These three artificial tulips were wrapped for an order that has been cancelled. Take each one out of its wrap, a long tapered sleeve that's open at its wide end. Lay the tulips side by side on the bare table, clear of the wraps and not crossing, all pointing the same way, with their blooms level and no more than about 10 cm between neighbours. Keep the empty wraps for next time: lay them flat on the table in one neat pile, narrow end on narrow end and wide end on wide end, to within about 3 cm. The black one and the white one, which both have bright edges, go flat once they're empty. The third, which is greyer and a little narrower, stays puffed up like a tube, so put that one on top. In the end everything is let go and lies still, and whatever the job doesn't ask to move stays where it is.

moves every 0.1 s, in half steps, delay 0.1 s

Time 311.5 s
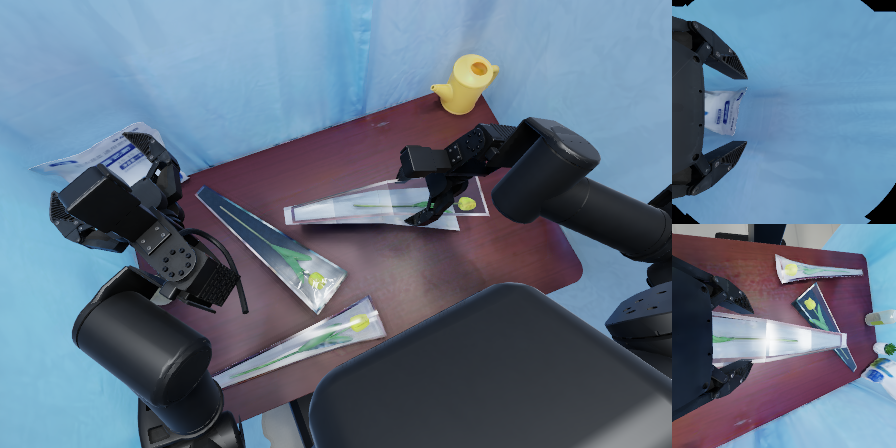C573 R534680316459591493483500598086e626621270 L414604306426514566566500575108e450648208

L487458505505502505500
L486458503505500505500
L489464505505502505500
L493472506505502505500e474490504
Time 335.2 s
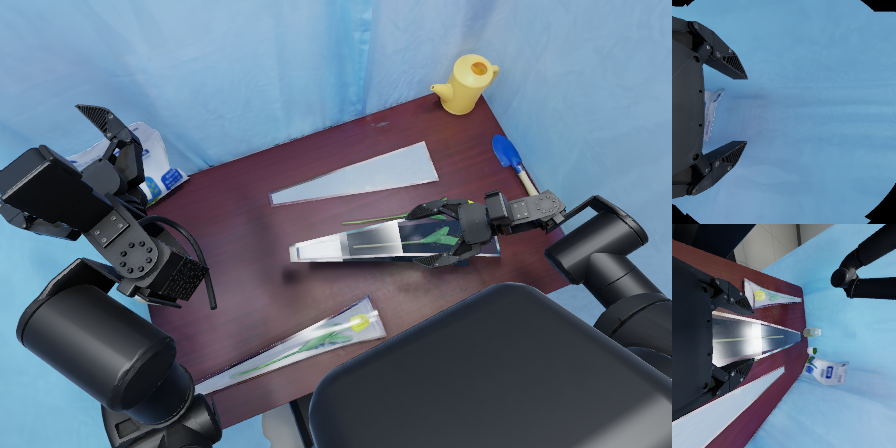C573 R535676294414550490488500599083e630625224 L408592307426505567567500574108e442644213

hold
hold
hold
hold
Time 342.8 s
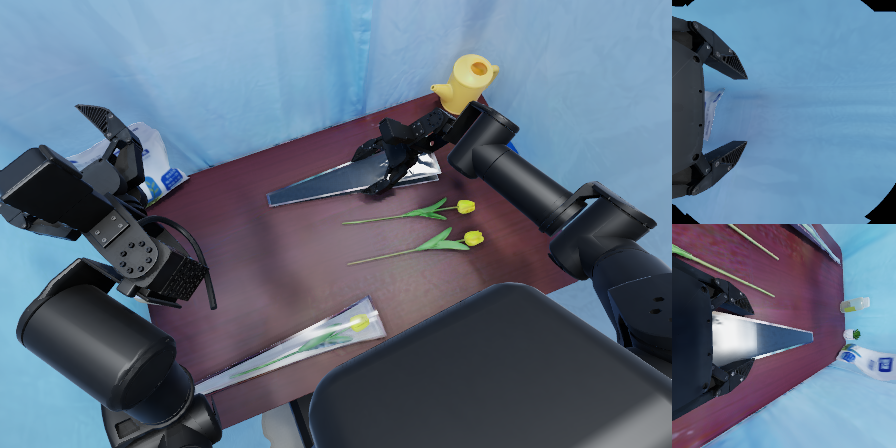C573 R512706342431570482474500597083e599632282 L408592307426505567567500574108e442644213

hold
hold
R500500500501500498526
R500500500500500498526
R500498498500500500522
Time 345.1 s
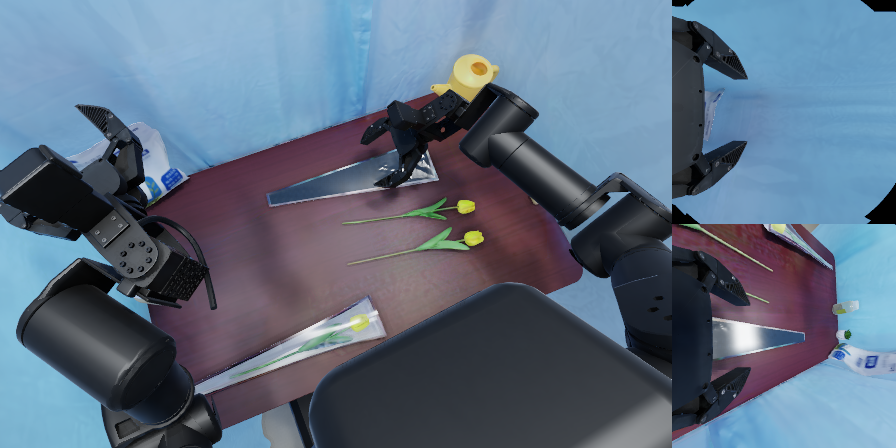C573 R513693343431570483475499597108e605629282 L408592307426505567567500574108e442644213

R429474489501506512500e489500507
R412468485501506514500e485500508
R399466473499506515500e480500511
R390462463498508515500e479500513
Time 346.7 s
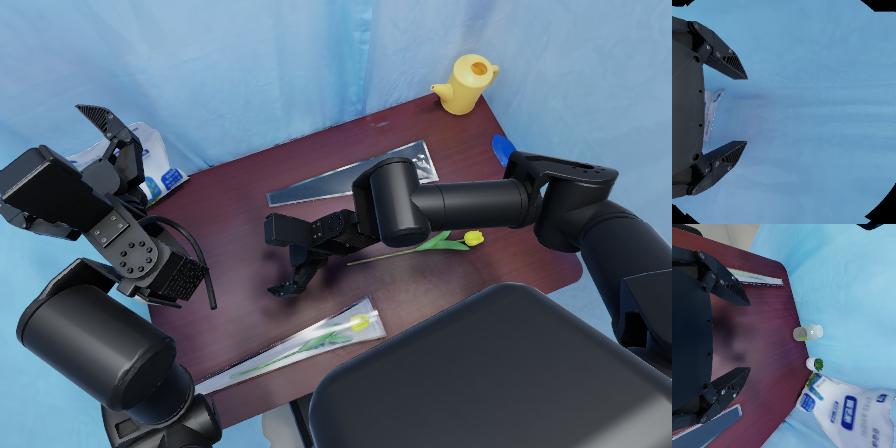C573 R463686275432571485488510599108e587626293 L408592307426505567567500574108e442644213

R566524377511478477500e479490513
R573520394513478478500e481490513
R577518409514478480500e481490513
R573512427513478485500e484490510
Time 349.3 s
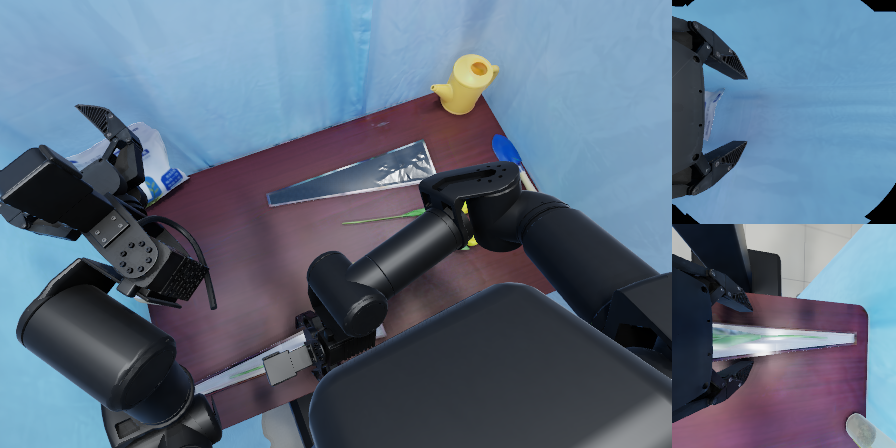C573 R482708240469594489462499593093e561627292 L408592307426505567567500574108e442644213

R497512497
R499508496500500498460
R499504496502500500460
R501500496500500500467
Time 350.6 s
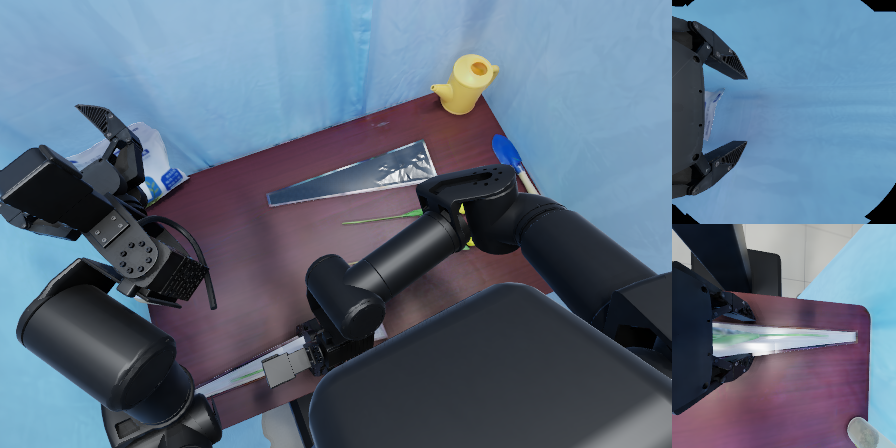C573 R482709239469595489462499593062e561627292 L408592307426505567567500574108e442644213

R537446516
R542440527499504504490
R545448534498506507490
R551458539498506509490e581460538
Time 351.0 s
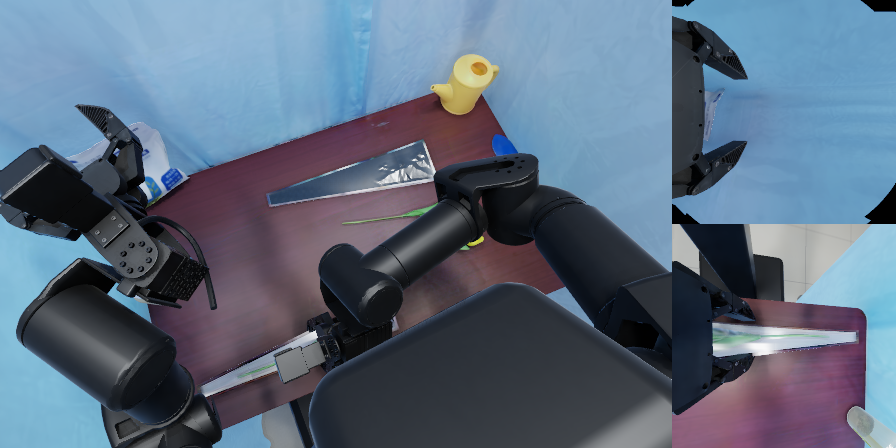C573 R491699244469594488464499593062e570623296 L408592307426505567567500574108e442644213

R549462540497506511490e587454534
R536478530499504506490
R539484532499504506490
R539484532496506509490
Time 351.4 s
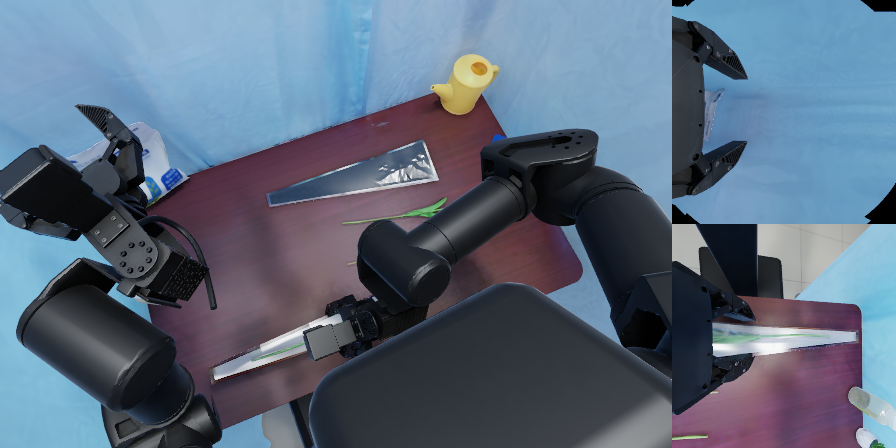C573 R499694250462592488467499594062e585617300 L408592307426505567567500574108e442644213

R544488535498506507490
R525492517
R520494514499504504490
R518494514498504507490
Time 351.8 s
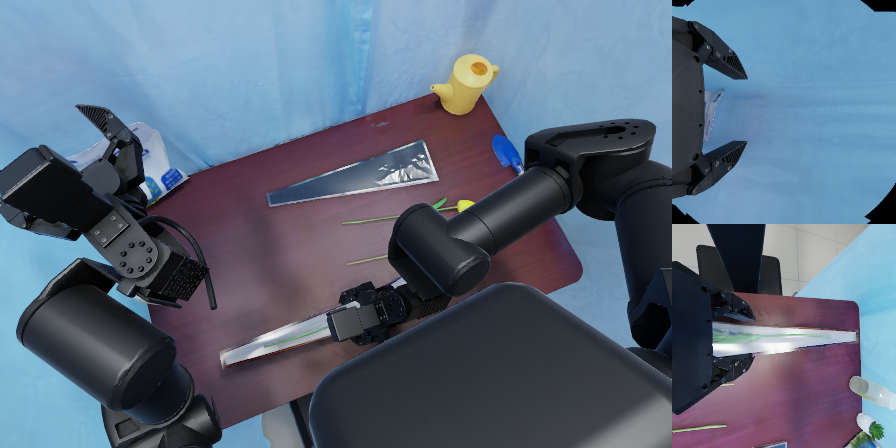C573 R505692256458590488470499595062e597612300 L408592307426505567567500574108e442644213

R522496515
R517494512497502503490
R513494509
R513496509499502502490
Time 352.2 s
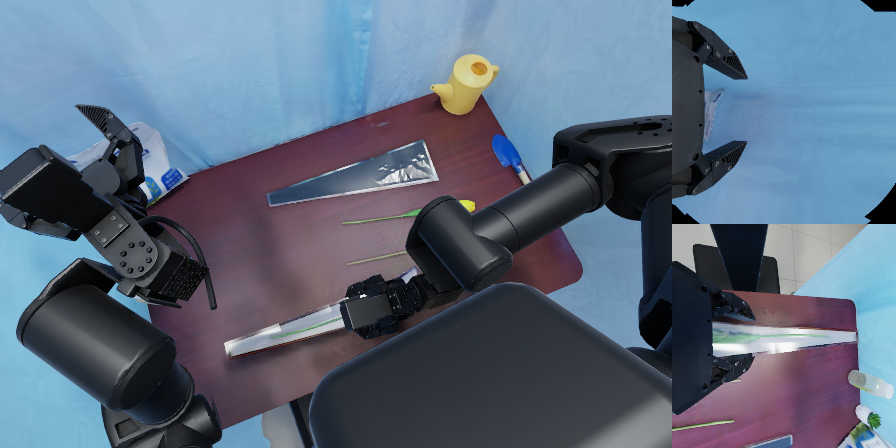C573 R509692259456589488472500596062e604608299 L408592307426505567567500574108e442644213

R508496506
R508496506499502502490
R508496506
R509498504500502502490
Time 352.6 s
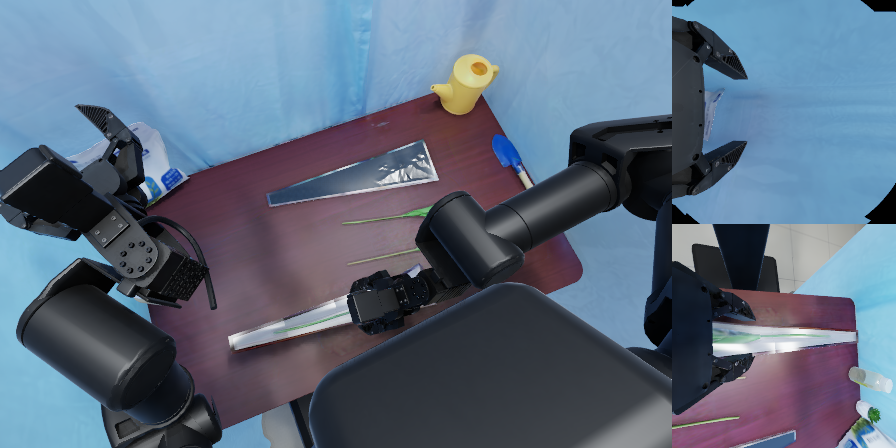C573 R511691261455588487473500596062e608606298 L408592307426505567567500574108e442644213

R502498501
hold
R499498496
R499498496
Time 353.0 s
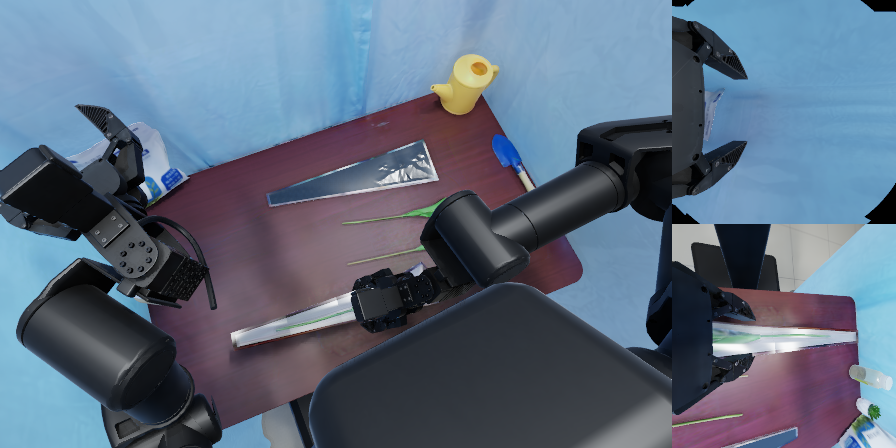C573 R511691261454588488474500596062e610607297 L408592307426505567567500574108e442644213

R499498496
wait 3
Re514520480
Re523542461
Re525552451
Re524552447
Re523556441
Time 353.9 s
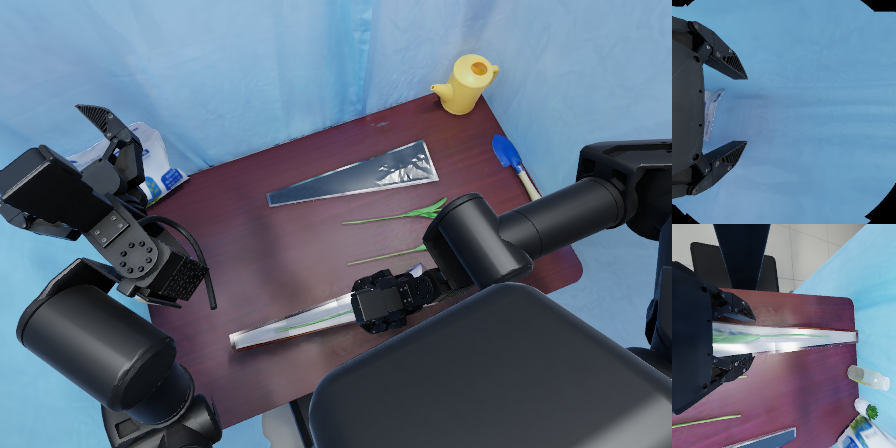C573 R511691261454588488473499596062e613614291 L408592307426505567567500574108e442644213

R504502501e523558433
R507504504e523560424
R510504508e521558419
R512504507e520554415
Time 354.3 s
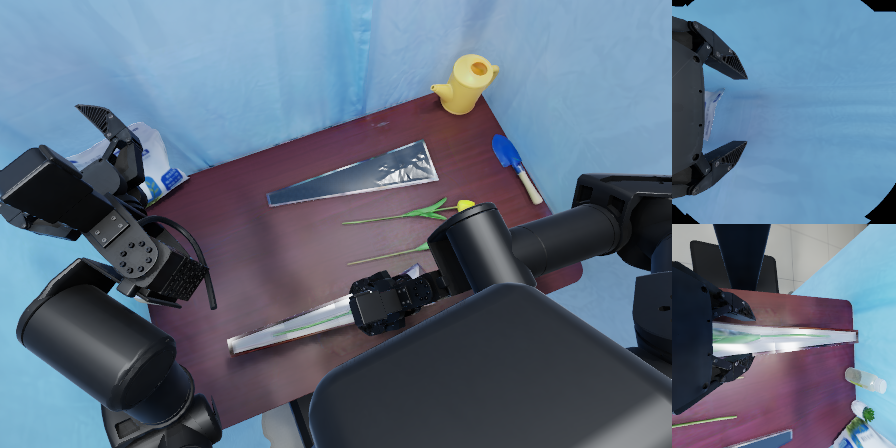C573 R510691260453588487471499596062e615622282 L408592307426505567567500574108e442644213

R510502508500506498490e515552412
R509500512e514554404
R509500512e512560388
R508498506e509566370
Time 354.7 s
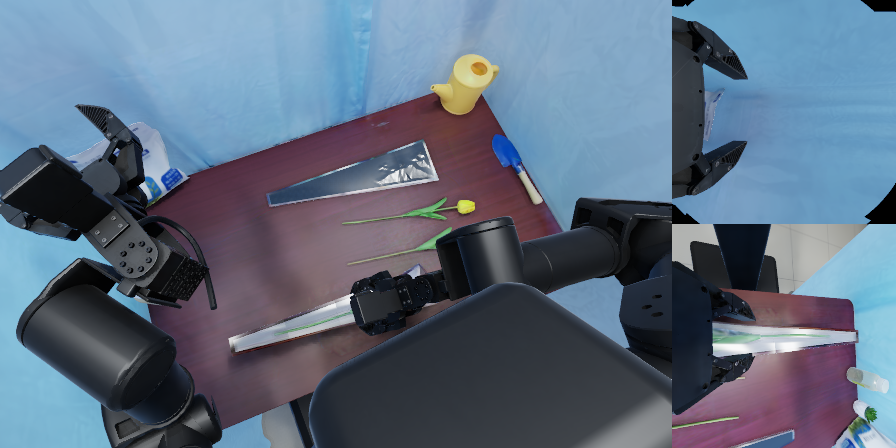C573 R510691261454588488472499596062e616627275 L408592307426505567567500574108e442644213

R508498500e506566356
R511496502e503566343
R515494502497504497490e499566329
R519494502497506497490e496564316
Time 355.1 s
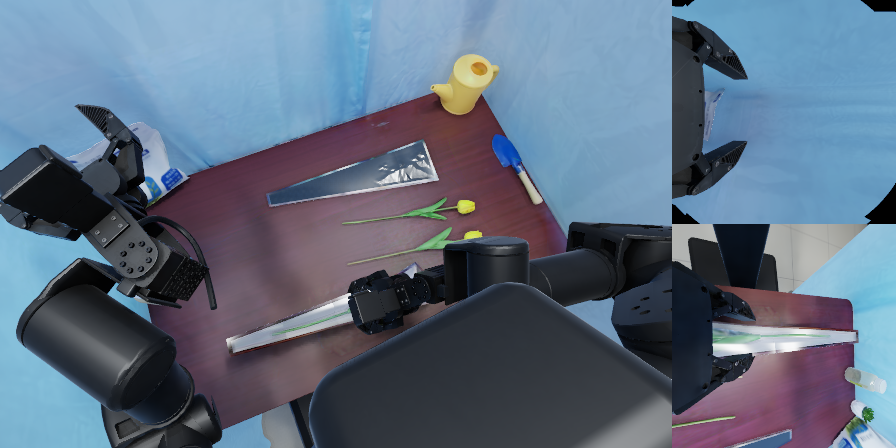C573 R508692260452587487471498596062e616632267 L408592307426505567567500574108e442644213

R523496503499506494490e491560303
R530496503498506492490e486556291
R537500501500508490490e489546311
R548504501499508488490e490536334
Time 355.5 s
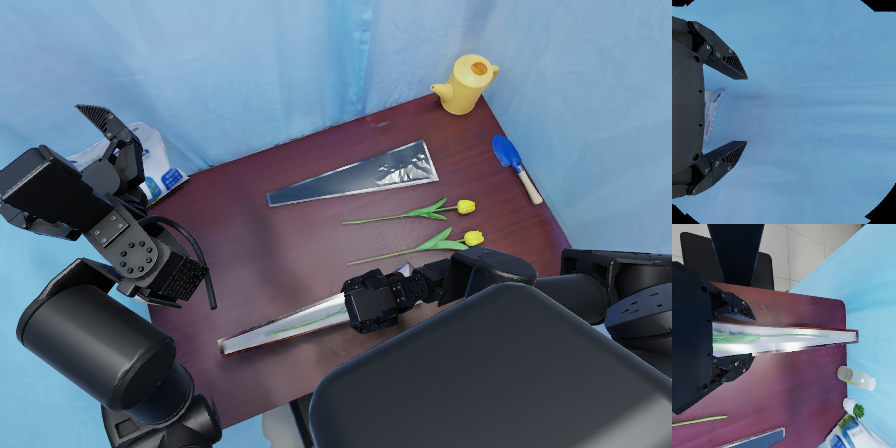C573 R504690261449585486470497595062e615637256 L408592307426505567567500574108e442644213

R555508499498508484490e494526357
R558510500498508484490e496516384
R554510501498508484490e498510410
R548510501499510486490
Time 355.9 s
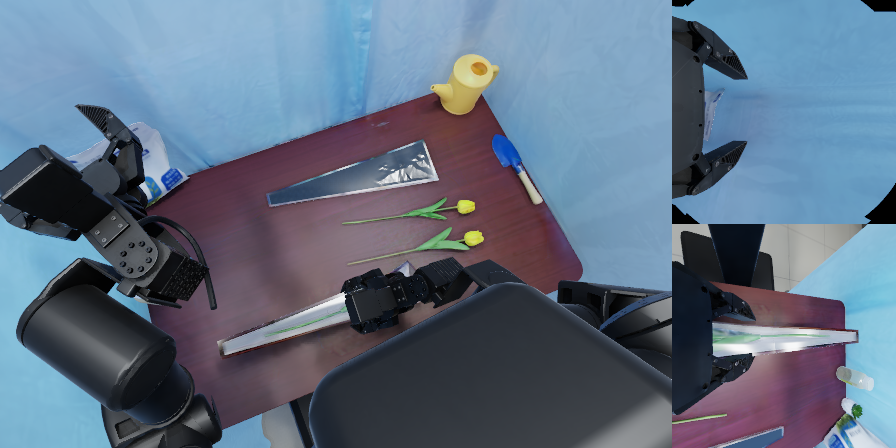C573 R507690261451586486469498595062e614640245 L408592307426505567567500574108e442644213

R535506502498510490490
R531502507498508492490
R531502509500508492490
R531500509500508492490
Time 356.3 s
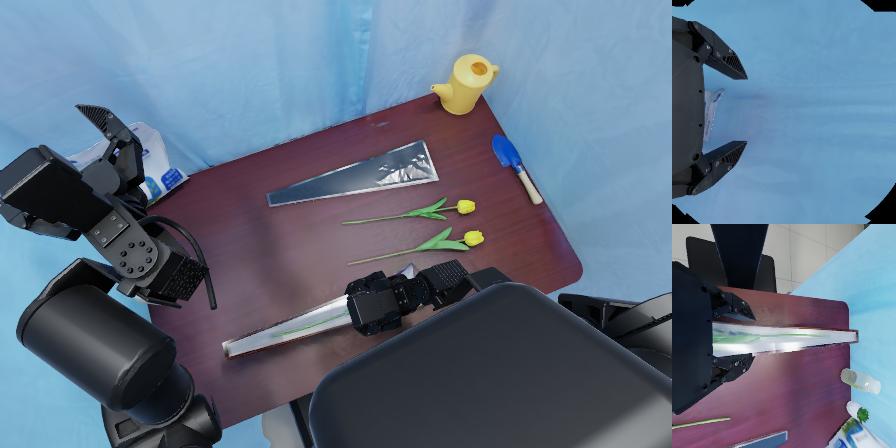C573 R507691260451586486470498595062e614640241 L408592307426505567567500574108e442644213

R531500509498508492490
R521498511501506496490
R513500511503504497490
R508500506
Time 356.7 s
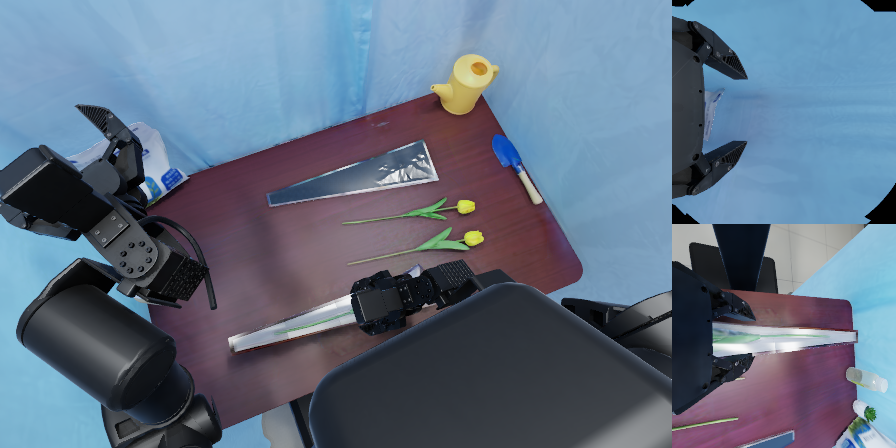C573 R511691260453588487473500596062e614640239 L408592307426505567567500574108e442644213

R505500503
R503500503
hold
hold
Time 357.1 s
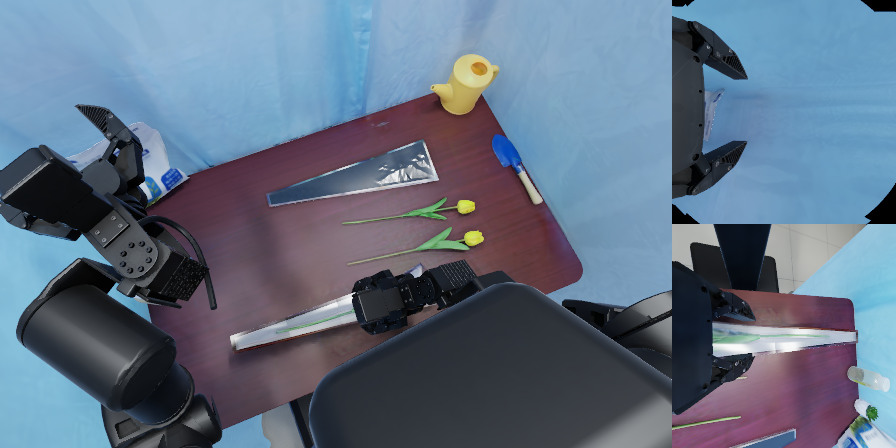C573 R511691261454588487473500596062e616639238 L408592307426505567567500574108e442644213

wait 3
R528494512499504502490
R553490524499508504490
R560494526500508502490
R562494524499508502490
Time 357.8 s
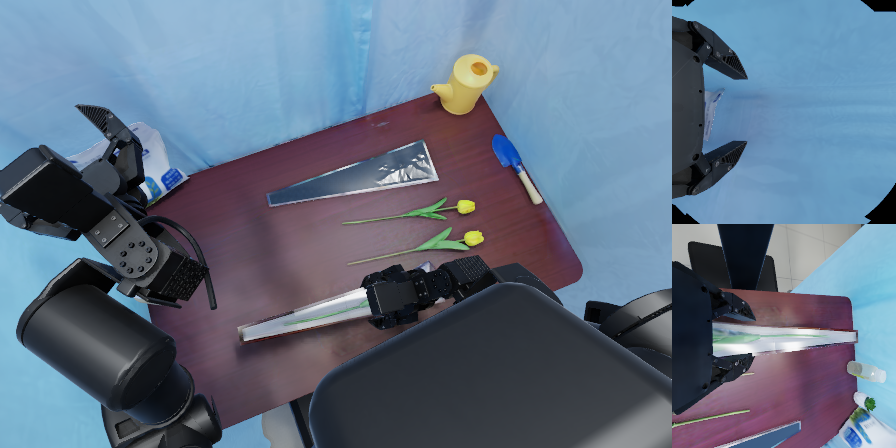C573 R518689264451586489477499597062e622634234 L408592307426505567567500574108e442644213

R566490527499508506490
R560494526501508504490
R563494524497508505490
R566488525497508511490
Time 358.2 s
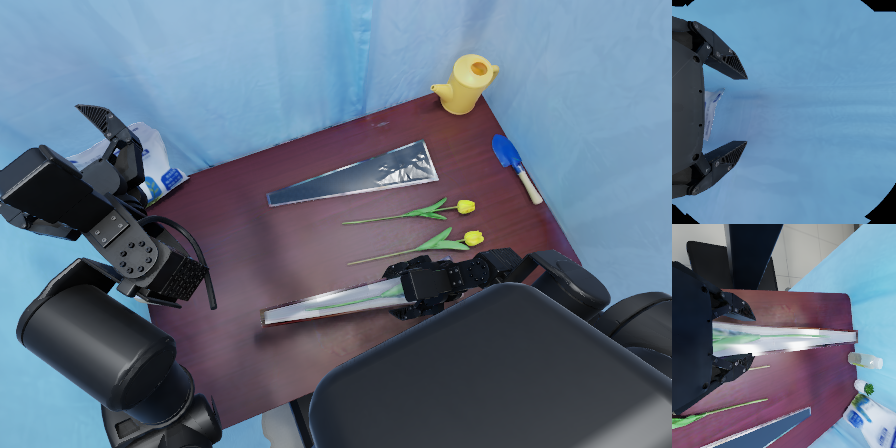C573 R528687268445583489480500598062e631624226 L408592307426505567567500574108e442644213

R555496524499506506490e518460446
R551498516498506509490e507466445
R543490514498504515490
R543496516498506509490
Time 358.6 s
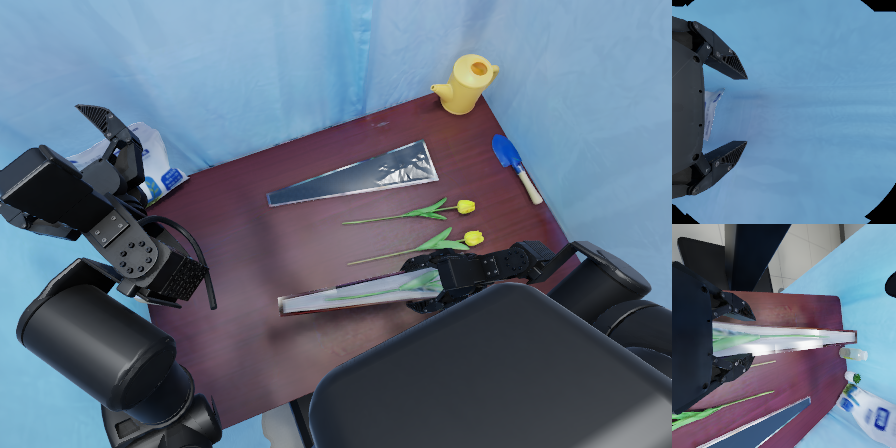C573 R537684272437577490483499599062e635616216 L408592307426505567567500574108e442644213

R535494510497504513490
R528488505497502519490
R533494508498504515490
R520498505498502509490
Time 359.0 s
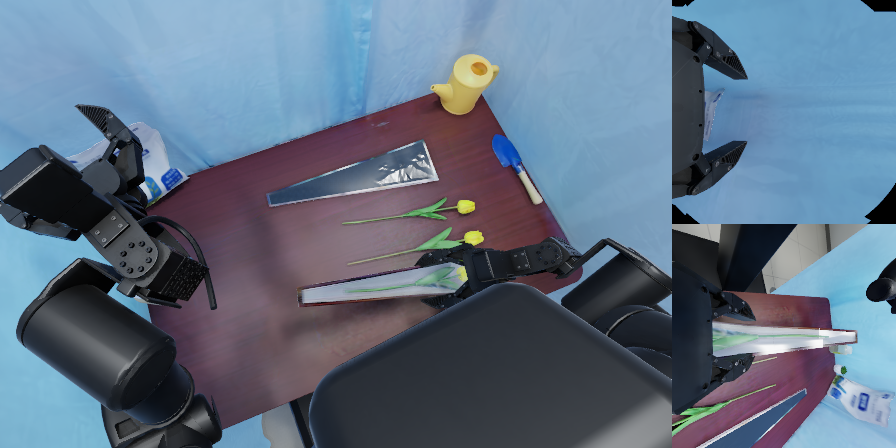C573 R543682273429569490485499599062e635612210 L408592307426505567567500574108e442644213

R524492504496500517490
R528482505495500528490
R529494507498504517490
R514502505
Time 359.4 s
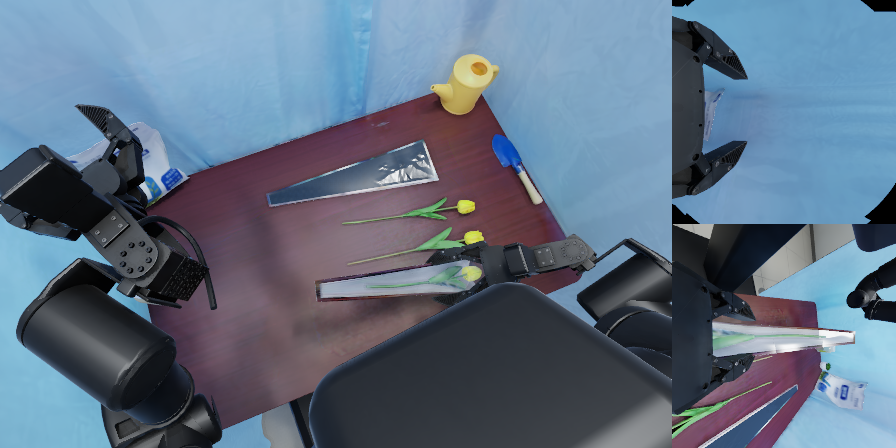C573 R547679274420559488485499599062e634611207 L408592307426505567567500574108e442644213

hold
hold
hold
hold
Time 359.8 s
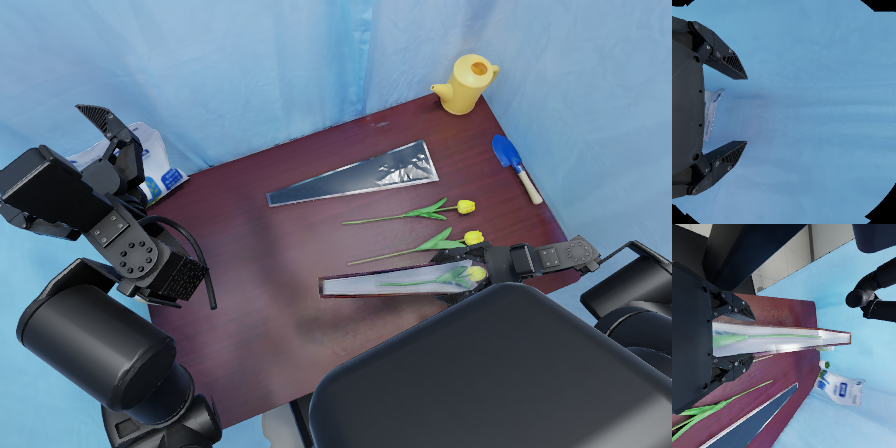C573 R547679274420559489485499599062e634611207 L408592307426505567567500574108e442644213

hold
hold
hold
hold
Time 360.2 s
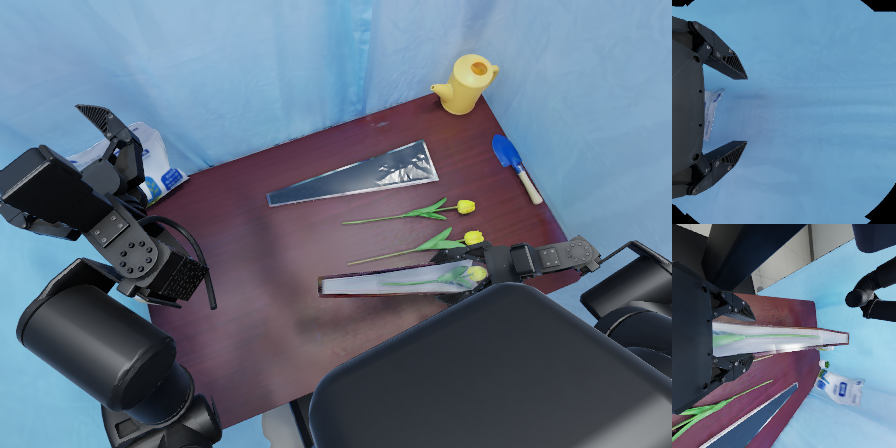C573 R547679274420559489486499599062e634611207 L408592307426505567567500574108e442644213

hold
hold
hold
hold
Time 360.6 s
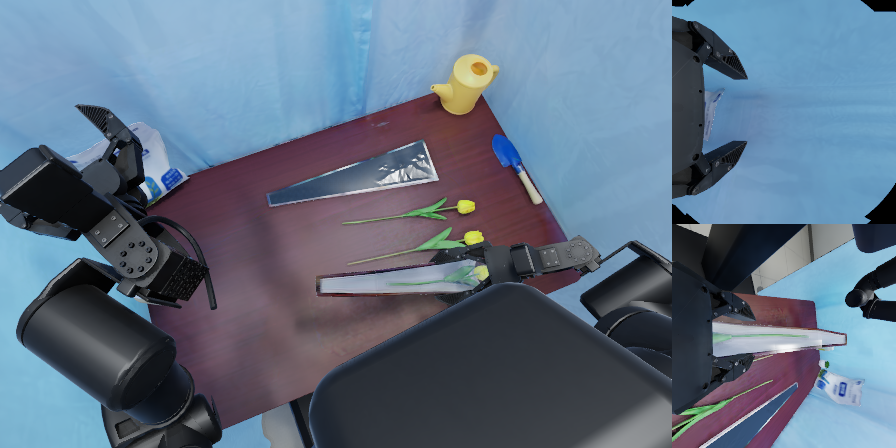C573 R547679274420559489486499599062e634611207 L408592307426505567567500574108e442644213

hold
hold
hold
hold
R470500495497498495490
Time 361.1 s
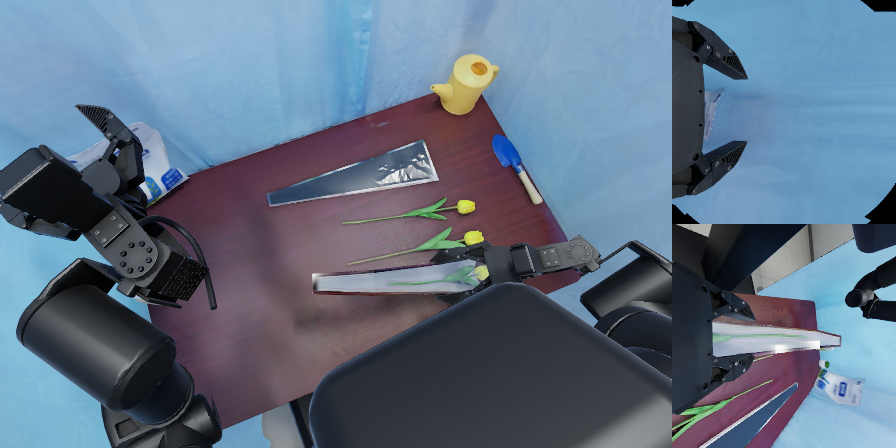C573 R547679274420559489486499599062e634612208 L408592307426505567567500574108e442644213

R440498492494496491490
R446492489497494497490
R446494489497494497490
R437500489496494493490
